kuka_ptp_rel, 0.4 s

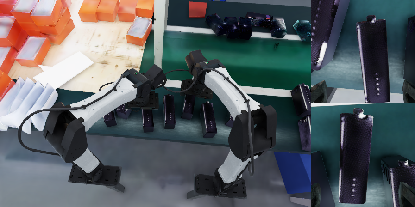R joints 22 102 86 -63 6 25, 353 -134 136, 22 -3 -97, -6 -100 2, 84. L joints -37 93 77 -65 -10 -42, 276 88 143, 23 4 -97, 10 -99 -2, 84. Camera -102 6 858, 48 3 -88, 9 -100 1

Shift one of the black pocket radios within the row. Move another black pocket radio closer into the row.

R: PTP_REL {A1 0.82, A2 2.12, A3 1.32, A4 0.12, A5 0.10, A6 1.40}
R: GRIP(83.6)
L: PTP_REL {A1 -1.33, A2 1.85, A3 0.56, A4 0.80, A5 0.00, A6 -1.81}
L: GRIP(83.0)
